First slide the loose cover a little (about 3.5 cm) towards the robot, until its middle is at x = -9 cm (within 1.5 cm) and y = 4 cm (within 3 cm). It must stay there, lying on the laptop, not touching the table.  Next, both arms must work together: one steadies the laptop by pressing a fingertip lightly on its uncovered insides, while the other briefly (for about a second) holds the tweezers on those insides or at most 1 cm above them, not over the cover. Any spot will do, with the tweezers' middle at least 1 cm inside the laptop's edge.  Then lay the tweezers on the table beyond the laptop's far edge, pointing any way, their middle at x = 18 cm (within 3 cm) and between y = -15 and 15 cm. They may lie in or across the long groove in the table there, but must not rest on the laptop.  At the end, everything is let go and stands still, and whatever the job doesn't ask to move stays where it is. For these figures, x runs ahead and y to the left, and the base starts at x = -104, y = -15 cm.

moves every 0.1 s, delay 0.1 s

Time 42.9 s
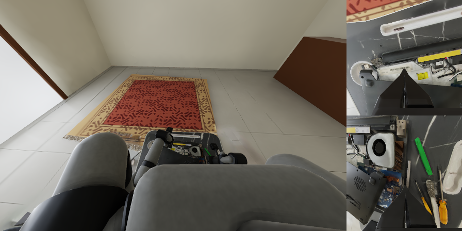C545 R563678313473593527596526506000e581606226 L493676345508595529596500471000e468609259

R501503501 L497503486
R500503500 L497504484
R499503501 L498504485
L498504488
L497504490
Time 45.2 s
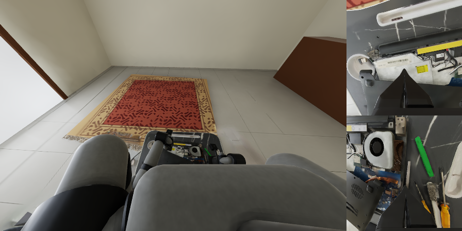C545 R563680313473592527596526507000e583606227 L492677340507596526596500471000e467609256

R502504499 L502494513
R504503499 L503493516
R506501499 L503493513
R508501499 L503493509
R510501498 L502495506
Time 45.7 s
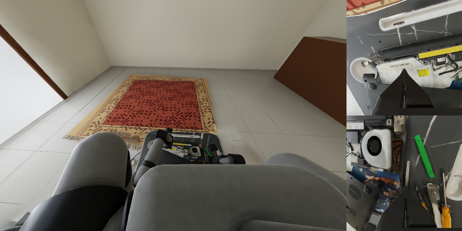C545 R563682313473592527596526507000e583606227 L492677343507597525596501471000e467609259

R511500498 L502495505
R508496497 L502495505
R504493497499501499500 L502495505
R501493498 L502495506
R502495495501503493500 L502495506
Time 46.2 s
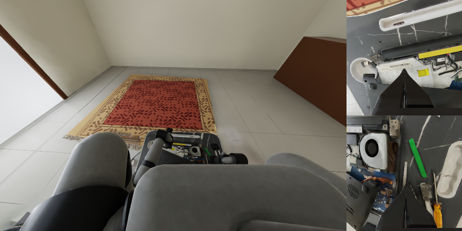C545 R566680314474592528596525508000e584605227 L492677343507597525596501471000e467609259

R503497492502505486500 L502495505
R498498491501505489500 L502495505
R496498491501505491500 L501495505
R503496493502505487500 L501496505
R498496494502504489500e470503488 L501496504
